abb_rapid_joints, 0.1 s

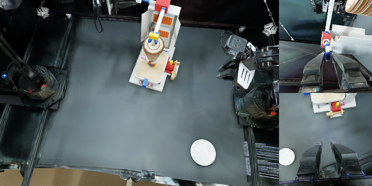R joints 0 -46 45 -12 60 24, 33 -234 211, 18 50 -85, 94 -33 0, 19. L joints 58 5 24 -100 71 -160, 258 70 297, -20 -98 0, -17 4 -99, 9. Camera -305 21 802, 38 2 -93, 9 -100 1
T_ROB_R: MoveAbsJ [-0.2,-45.6,45.1,-11.9,59.8,23.9], vmax, fine, tool0;
T_ROB_R: g_MoveTo 19.1;
T_ROB_L: MoveAbsJ [58.4,4.8,23.6,-99.8,70.6,-159.9], vmax, fine, tool0;
T_ROB_L: g_MoveTo 9.3;

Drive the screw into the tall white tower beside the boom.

T_ROB_R: g_MoveTo 20.3;
T_ROB_L: MoveAbsJ [57.6,5.1,23.2,-100.3,69.9,-160.0], vmax, fine, tool0;
T_ROB_L: g_MoveTo 0.0;
